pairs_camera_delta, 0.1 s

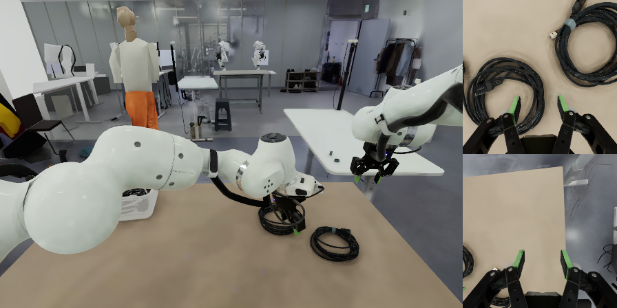R 490 96 829, 2 79 61, 100 3 -8, 61. L 201 240 770, 27 82 51, 37 40 -84, 64. Camera 578, 0 -90 -43

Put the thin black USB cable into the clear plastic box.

R: position x=+0 y=+0 z=+0 rotation rx=-0.1 ry=+0.0 rz=-0.1 | L: position x=+5 y=+11 z=+8 rotation rx=+0.2 ry=+0.0 rz=+0.0 grip=-4
